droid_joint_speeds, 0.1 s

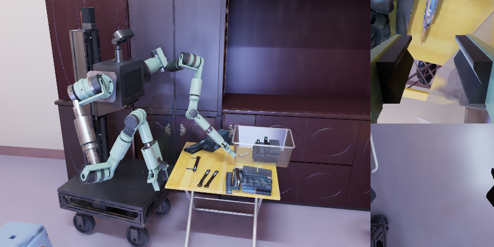R joints 116 -71 -63 -119 27 134 7, 407 -461 150, 28 1 -96, -2 -100 -1, 75. L joints -25 111 -129 89 107 56 18, 611 94 91, 70 12 -70, -34 92 -18, 32. Camera 932 -1619 905, -32 88 -34, 94 34 0

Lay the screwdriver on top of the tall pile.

[0.00, 0.00, 0.00, 0.00, 0.00, 0.00, 0.00, 0.00, 0.17, 0.00, 0.17, -0.03, 0.31, -0.11, -0.14, 0.59]
